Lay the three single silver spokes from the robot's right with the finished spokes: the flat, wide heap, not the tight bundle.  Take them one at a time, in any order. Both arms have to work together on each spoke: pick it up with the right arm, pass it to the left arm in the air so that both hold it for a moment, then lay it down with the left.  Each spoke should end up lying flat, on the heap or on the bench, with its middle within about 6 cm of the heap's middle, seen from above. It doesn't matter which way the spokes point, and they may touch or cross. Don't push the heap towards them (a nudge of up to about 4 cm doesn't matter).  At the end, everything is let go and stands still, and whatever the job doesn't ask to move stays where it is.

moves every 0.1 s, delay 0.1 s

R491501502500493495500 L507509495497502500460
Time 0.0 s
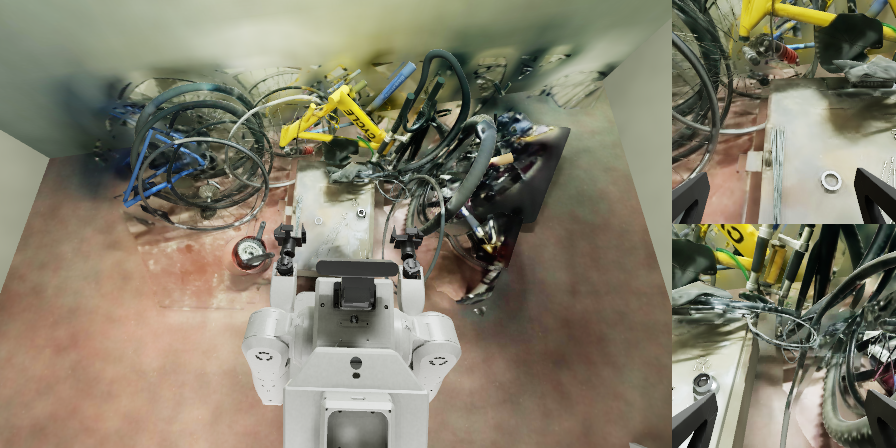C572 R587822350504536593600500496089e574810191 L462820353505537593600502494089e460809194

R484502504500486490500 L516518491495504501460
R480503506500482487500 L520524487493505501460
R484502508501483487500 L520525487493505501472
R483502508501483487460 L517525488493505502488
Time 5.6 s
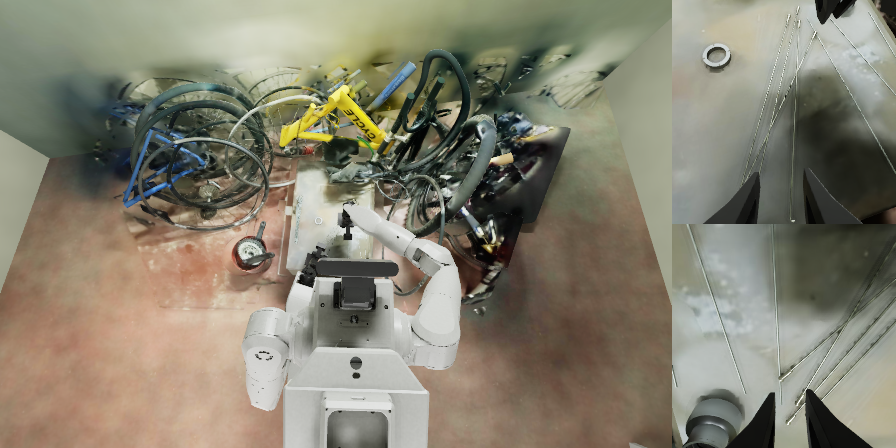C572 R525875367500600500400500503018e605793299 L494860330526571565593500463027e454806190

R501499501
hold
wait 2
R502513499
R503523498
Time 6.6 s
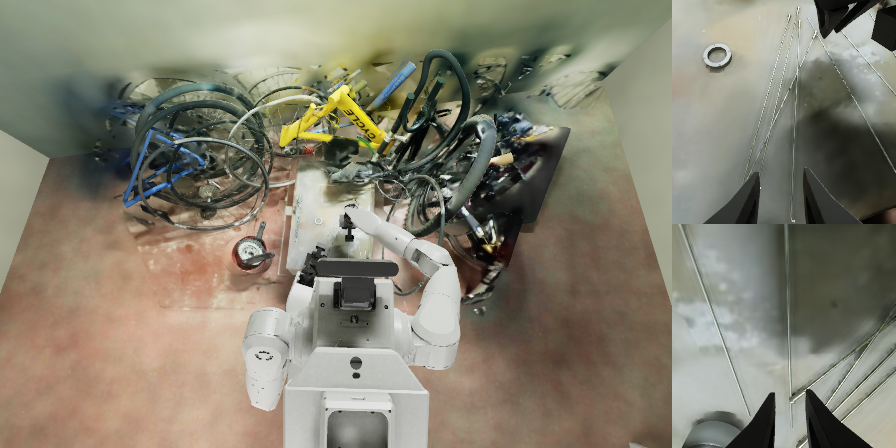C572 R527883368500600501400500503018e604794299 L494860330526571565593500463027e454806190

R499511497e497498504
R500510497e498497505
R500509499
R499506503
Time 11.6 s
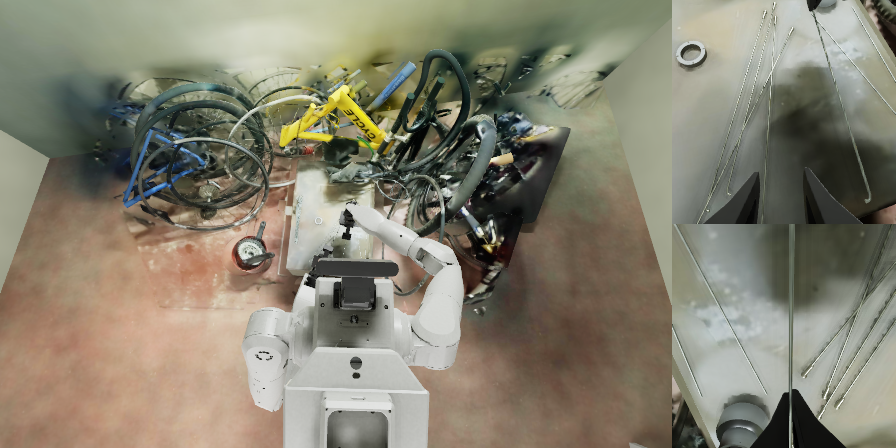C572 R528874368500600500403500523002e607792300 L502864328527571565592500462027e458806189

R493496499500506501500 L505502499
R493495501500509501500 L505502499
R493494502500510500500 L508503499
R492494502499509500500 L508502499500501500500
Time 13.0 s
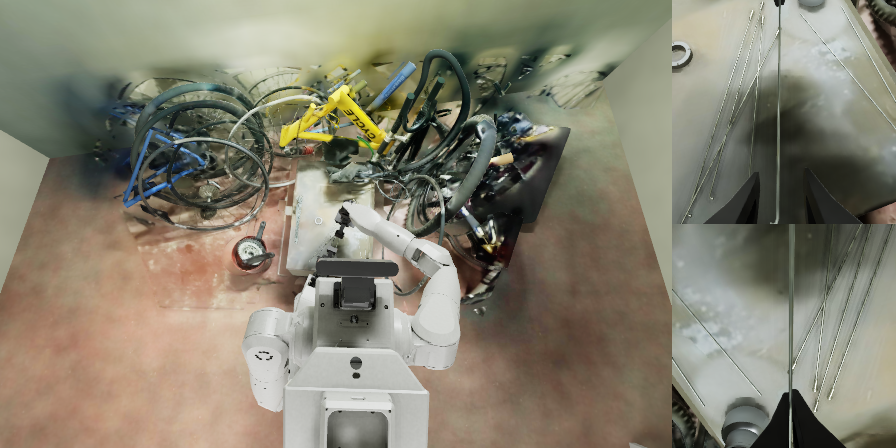C572 R523872368499600500408500539002e604794299 L506865327527571565592500461027e461806189

hold
L501506506
L502512511
L502514513
L502508513
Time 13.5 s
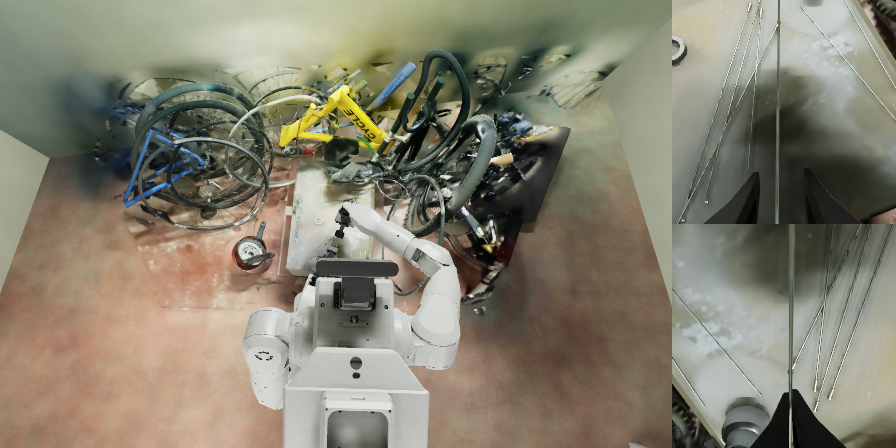C572 R523872368499600500408500539002e604794299 L507868328527571565592500461027e461807191

L501505508
L502505506
L502505505
L502505506
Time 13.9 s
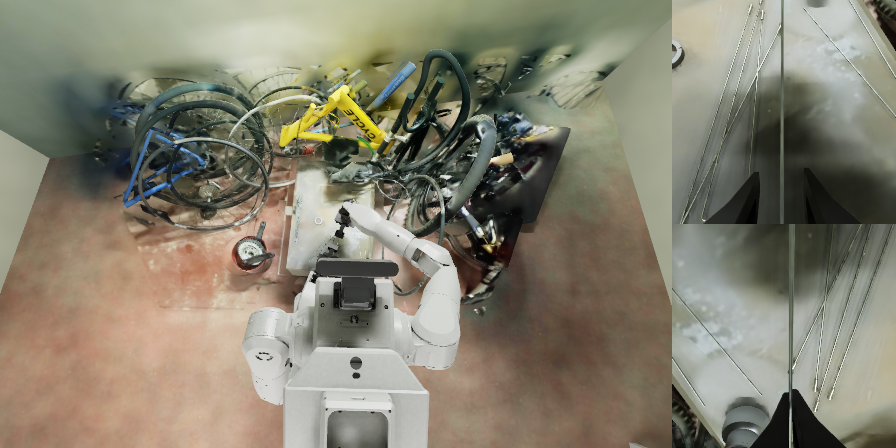C572 R523872368499600500408500539002e604794299 L507871331527571565592501461027e462809194

L502505507
L503505506
L503504505
L501501503500500499473
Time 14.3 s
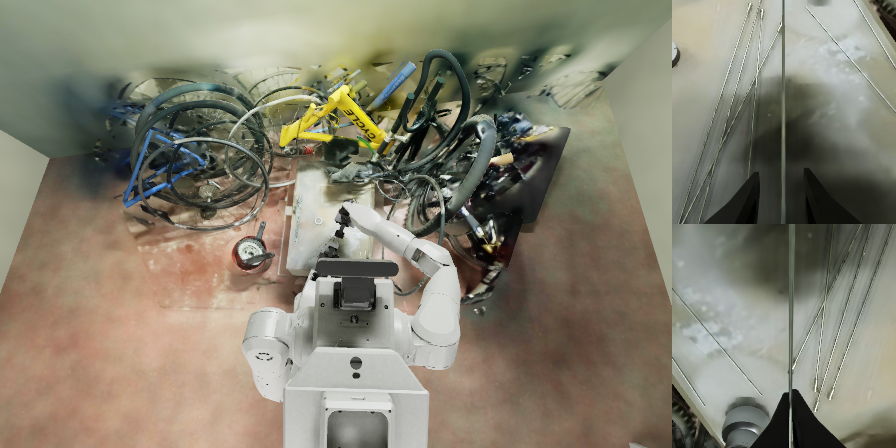C572 R523872368499600500408500539002e604794299 L508873333527571565592501461027e463810196

L500500502500500499473
L501500501500500500487
hold
hold
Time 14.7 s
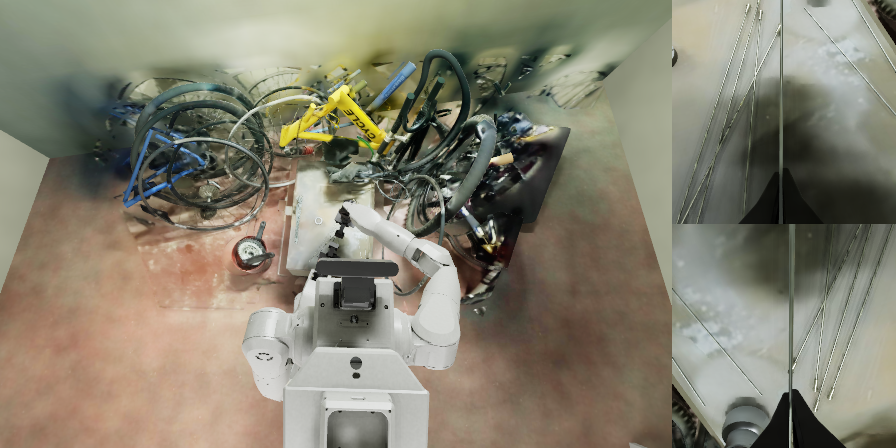C572 R523872368499600500408500539002e604794299 L508873334528571565592500461002e463810196

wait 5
R499500500500500499518
R499500500500500500518
R499500500500499500512
hold
hold
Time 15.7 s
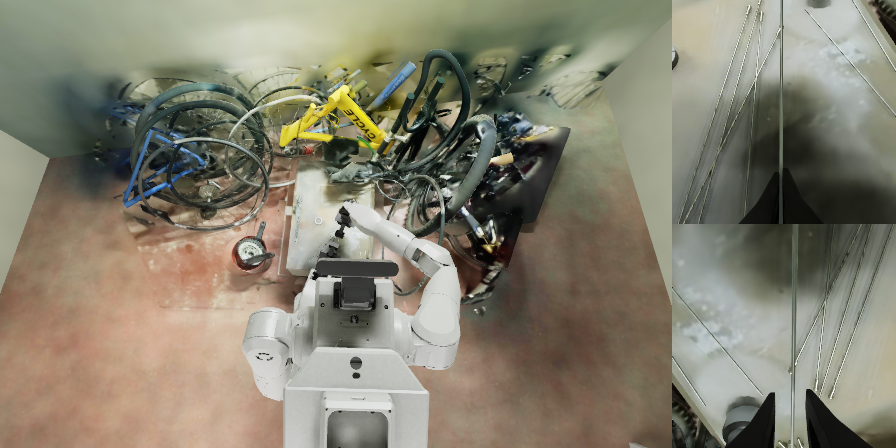C572 R523872368499600500408500539018e605794299 L508873334528571565592500461002e463811197

hold
R515496498500495500500 L494509501499502500498
R529493496500490500500 L487518503499504500498
R528495498501493499500 L487515504499503500498
R533504500501494499500 L479510507499504502498
R531509497500491500500 L478507509499506501498
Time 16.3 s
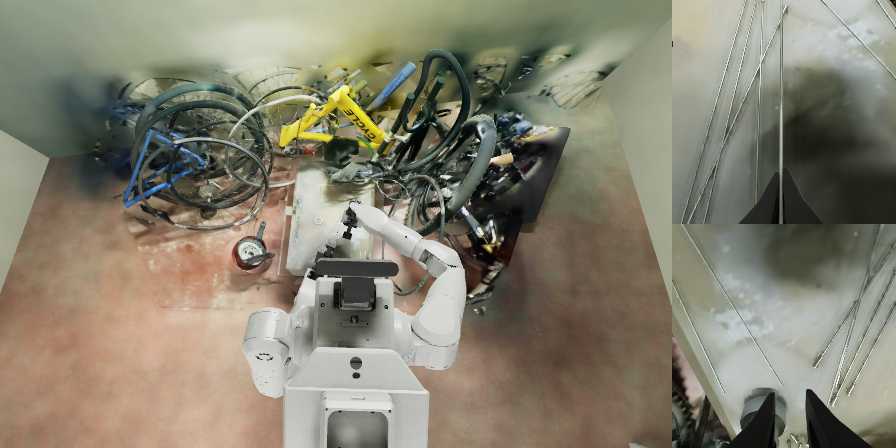C572 R532870367499600500405500530018e612792297 L504878335530572563590500457002e459811200

R532510494500489500500 L475506511499507501498
R538513496500490498500 L472510511499506502499
R538514497500490499500 L475510509499506502498
R532513497500491499500 L480510508499506501498
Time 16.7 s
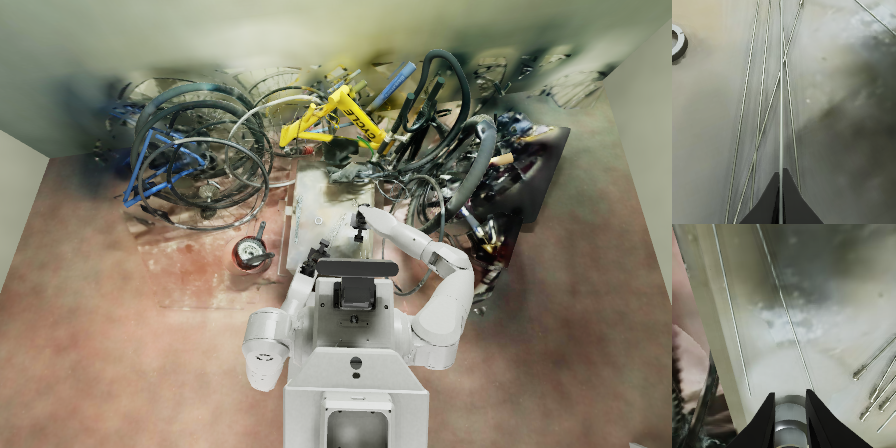C572 R542874364499600499401499516018e620789295 L496881338534573559586499450002e450813205

R521508499501495499500 L487506506500504501498
R511511500 L493505503
R504515500 L498504501
R502516498499498500500 L499505500
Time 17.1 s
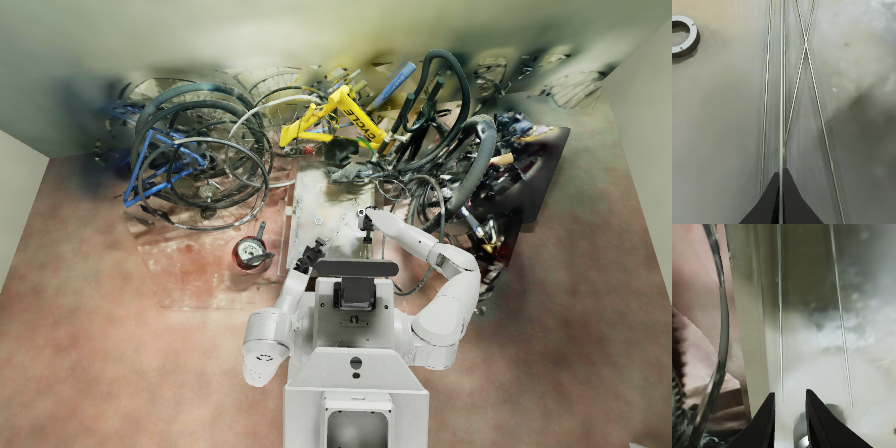C572 R550878364500600501400499510018e625788293 L492884340536574557584500446002e445813208

R502514497 L500505500
R501512498 L500503501
R501510499 L500502501
R501509498 L500502501
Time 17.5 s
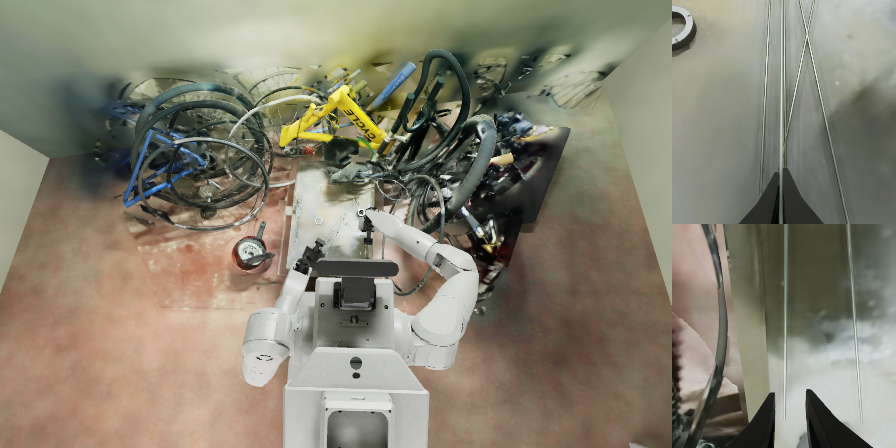C572 R551883364500600500400500509018e623789293 L491885340536574557584500446002e445813209

R501509498 L501502501
R501509498500499500500 L501503501
R500507498 L501502501
R500504498e500497504
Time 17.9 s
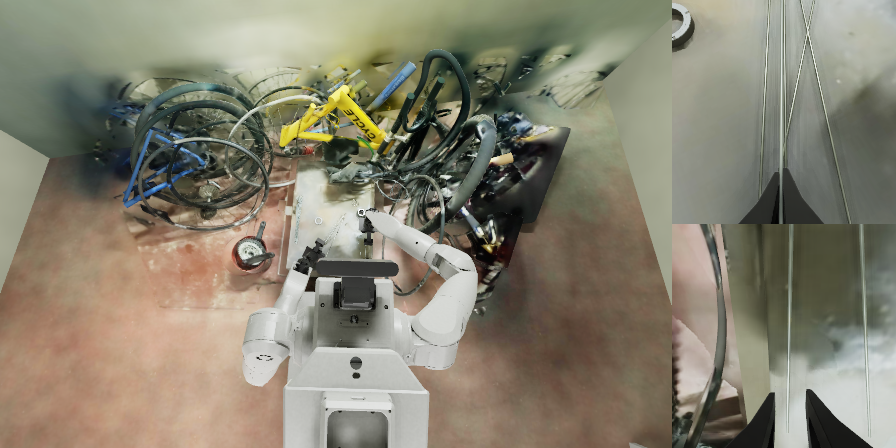C572 R552886364499600500400499508018e623789293 L491887340536574557584500446002e445813209

R500502499e501497504
hold
R500498504
R500498504
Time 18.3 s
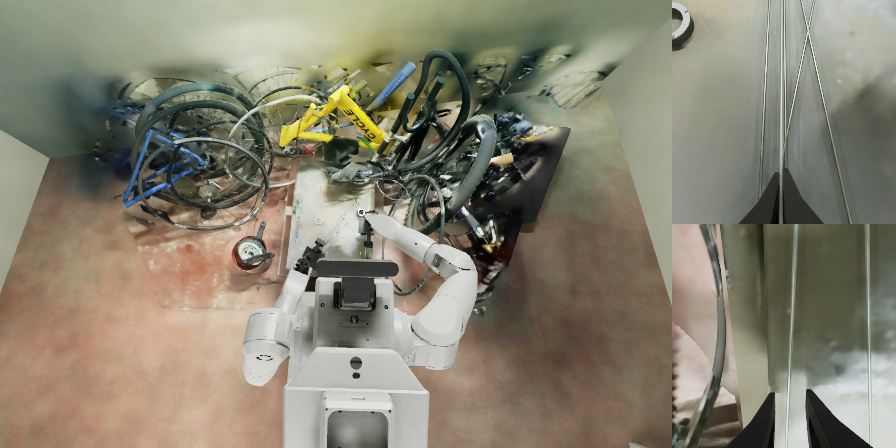C572 R551888362500600499400500507018e623789293 L491887340536574557584500446002e445813209

hold
hold
hold
hold
R500504500 L500500500500500500514
